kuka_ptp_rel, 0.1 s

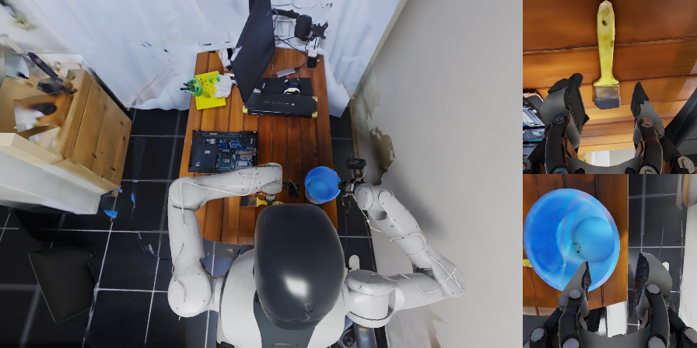R joints -59 -18 67 -126 -12 43 67, 413 -288 196, 49 13 -86, 0 -99 -14, 50. L joints -5 -74 14 -89 6 -19 -72, 367 26 97, -5 -1 -100, -100 3 5, 49. Camera 75 50 1242, 34 2 -94, 3 -100 -1

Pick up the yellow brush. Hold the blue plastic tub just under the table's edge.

R: GRIP(49.9)
L: GRIP(49.6)
